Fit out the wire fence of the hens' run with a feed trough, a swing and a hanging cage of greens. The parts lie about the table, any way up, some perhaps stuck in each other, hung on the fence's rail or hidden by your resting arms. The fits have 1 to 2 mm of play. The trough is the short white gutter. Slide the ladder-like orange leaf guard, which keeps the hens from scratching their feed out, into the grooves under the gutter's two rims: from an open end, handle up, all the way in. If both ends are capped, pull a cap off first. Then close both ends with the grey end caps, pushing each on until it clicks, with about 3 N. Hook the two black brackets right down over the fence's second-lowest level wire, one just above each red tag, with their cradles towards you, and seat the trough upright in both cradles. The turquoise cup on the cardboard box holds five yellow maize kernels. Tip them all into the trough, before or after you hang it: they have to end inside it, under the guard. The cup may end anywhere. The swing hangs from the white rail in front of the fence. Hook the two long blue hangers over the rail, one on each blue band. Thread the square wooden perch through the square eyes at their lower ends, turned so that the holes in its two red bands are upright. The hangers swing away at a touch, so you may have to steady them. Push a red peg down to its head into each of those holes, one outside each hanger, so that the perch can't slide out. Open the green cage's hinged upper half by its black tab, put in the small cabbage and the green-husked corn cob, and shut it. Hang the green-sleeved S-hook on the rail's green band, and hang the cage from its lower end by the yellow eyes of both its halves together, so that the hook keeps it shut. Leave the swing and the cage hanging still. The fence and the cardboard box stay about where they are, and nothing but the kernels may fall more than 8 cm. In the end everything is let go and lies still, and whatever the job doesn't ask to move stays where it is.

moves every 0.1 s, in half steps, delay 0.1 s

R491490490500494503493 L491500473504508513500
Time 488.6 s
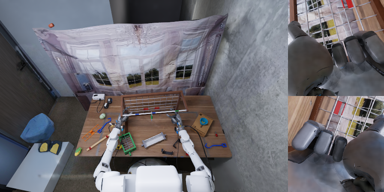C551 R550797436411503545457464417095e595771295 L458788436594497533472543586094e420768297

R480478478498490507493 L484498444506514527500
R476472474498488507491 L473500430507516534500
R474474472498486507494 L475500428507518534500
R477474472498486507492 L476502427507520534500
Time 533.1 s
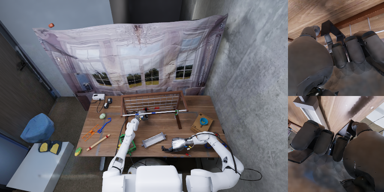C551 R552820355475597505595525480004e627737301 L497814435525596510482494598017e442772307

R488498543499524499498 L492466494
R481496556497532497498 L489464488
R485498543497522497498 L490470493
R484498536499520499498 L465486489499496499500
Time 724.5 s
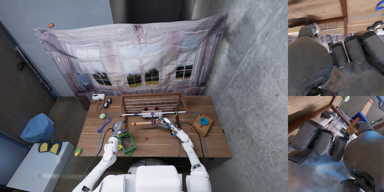C551 R519794409403524494507502400016e588773300 L450785393524593528453486587031e397753262

L446504509493492507500
L446508515487492507500
L440514523481492509500
R499500499 L425508534481490512500
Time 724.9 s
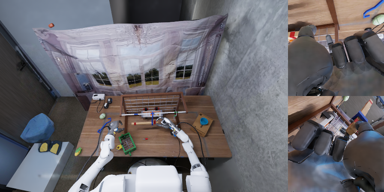C551 R519794409403524494507502400016e587773300 L439788395518596519449493586031e394750265

L454500524488494508500
L458504525487494507500
R499500499499500501490 L448514529477490508500
L440510536478488509500
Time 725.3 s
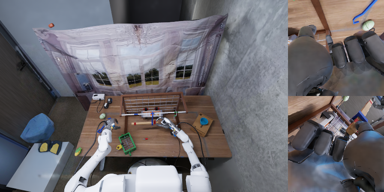C551 R519794409403524494507502400016e587773300 L429791399512599507445501583031e391745274

L443504542481490509496
L440512541478488509500
R499500499500502503490 L445510540481488509500
L449510542481486509500
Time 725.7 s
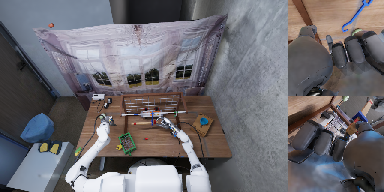C551 R519795409403523494507501400016e587773300 L417794406507599492438510578030e390741288

R501500499 L446518542480484510500
L450518540483486508500
L453522541486486508500
R501500499 L447528540486484508500
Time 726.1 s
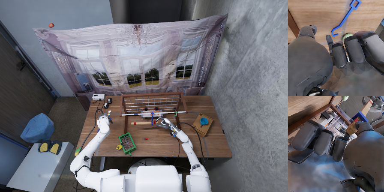C551 R518795409403522494506501400016e587773299 L407799413501598479429516569030e393739302

L449534539486482508500
L468520527491488505500
L472524523495490507500
R500500500499502501490 L459538527498488513500
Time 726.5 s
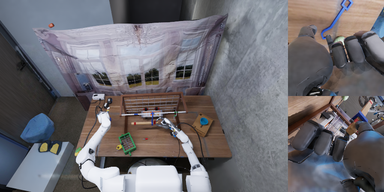C551 R519795409403522494506501400016e587773299 L398804419499596471422517560030e399740312

L455548525498486513500
L470536517498490507500
L477528513504492507500
L477528513508494509500
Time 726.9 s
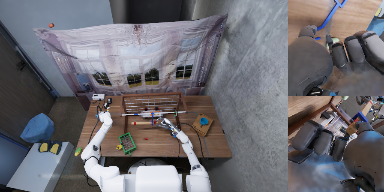C551 R519795409403522495505501400016e587773299 L390811423494595471417511554030e404742318

L480534505505496506500
R500500500 L483532499503496506500
L486522502503496506500
L489518502
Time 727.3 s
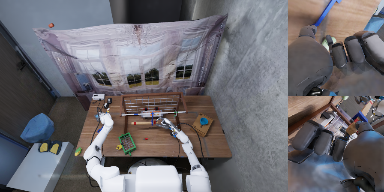C551 R519795409403522495505501400016e587773299 L386816425489596475415504552030e407745318

L490516501503496503500
L490516501
L492516500503498503500
L490514501
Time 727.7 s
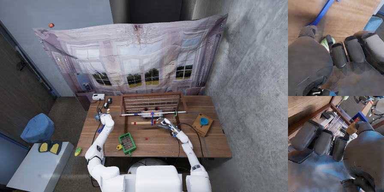C551 R519795409402522495505501400016e587773298 L384819426487596476414501551030e408746319

L493512498501498501500
L496506498
L499504499
hold
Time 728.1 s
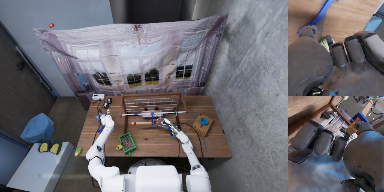C551 R519795409402522495505501400016e587773298 L384820426487596477414500551030e409747319

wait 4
L499530499
L497560497
L500562492
L500552489
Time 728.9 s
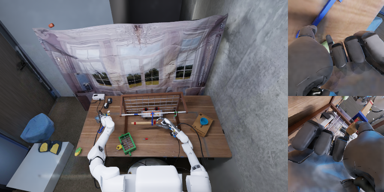C551 R519795409402522495505501400016e587773298 L383827426486597478414499550030e412749319

L496544493
L498538491
L500530492
L500516497
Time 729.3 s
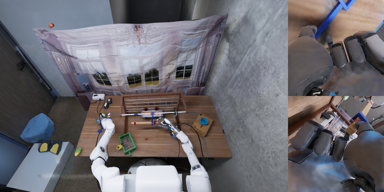C551 R519795409402522495505501400016e587773298 L382835425487596477413500550030e415752319

L500512497
L499508499500498500483
L501510499500498500483
L503506500500500500484
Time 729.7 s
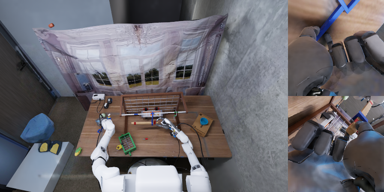C551 R519795409402522495505501400016e587773298 L382837424487596477413499549015e416752319

L503502500499500499490
L504502499499500499495
L504502499499502499495
L504502499500502500495
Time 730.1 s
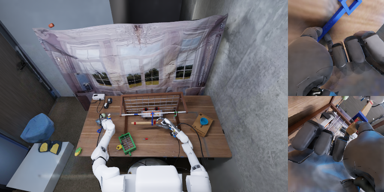C551 R519795409402522495505501400016e587773298 L382837425487597477413500549008e416752319

L501474499
L500448497
L494426505
L494424505
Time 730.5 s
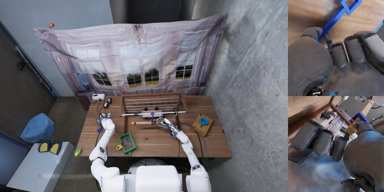C551 R519795409402522495505501400016e587773298 L383832424487596476413501550008e413751318

L495448507
L495474507
L497494503
L497496503
